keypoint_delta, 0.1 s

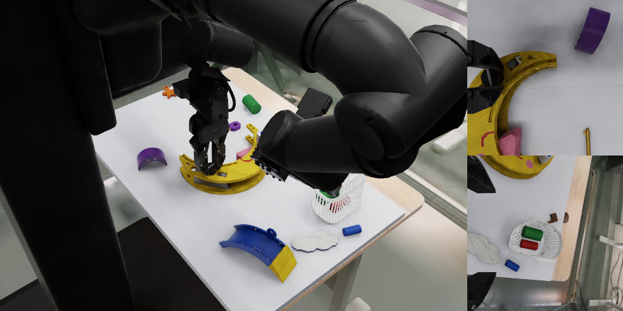R 165 722 706, 34 82 46, 80 1 -60, 108. L -55 830 858, -1 100 0, 82 0 58, 28. Camera 898, 0 68 73, 100 0 0

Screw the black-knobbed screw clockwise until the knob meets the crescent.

R500500500 L501500498480500481520500522
